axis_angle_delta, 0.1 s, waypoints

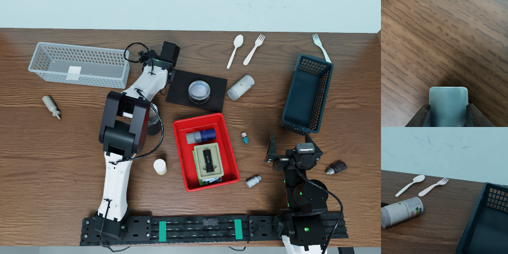R 241 -249 188, 100 -2 -4, -1 -99 11, 92. L 527 168 23, 43 31 -85, 52 -85 -5, 22. Camera 4 45 891, 36 -2 -93, -1 -100 2

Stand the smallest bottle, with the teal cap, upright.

right position: 0.0 0.0 0.0
left position: 1.5 0.5 0.4; rotation: 0.04 -0.44 0.90 11.4; gripper: 1.6
